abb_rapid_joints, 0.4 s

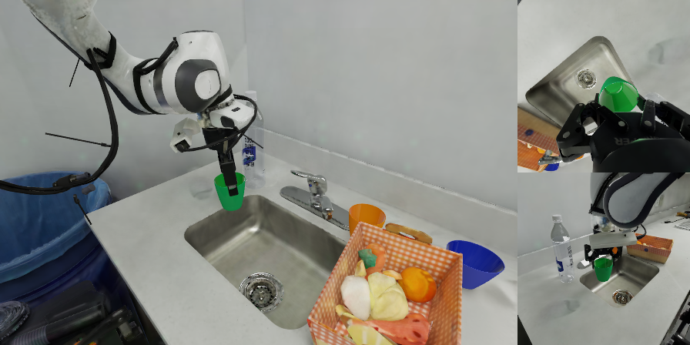R joints 7 9 8 -129 -9 141 55, 540 128 255, 9 -5 -99, 55 84 0, 78. Camera 193 -345 614, 60 64 -49, 72 -69 -3
MoveAbsJ [6.7,8.7,7.8,-128.9,-9.4,140.9,54.9], vmax, fine, tool0;
g_MoveTo 78.5;

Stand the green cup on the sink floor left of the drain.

MoveAbsJ [6.8,11.2,4.7,-129.0,-10.8,141.7,70.5], vmax, fine, tool0;
g_MoveTo 38.6;
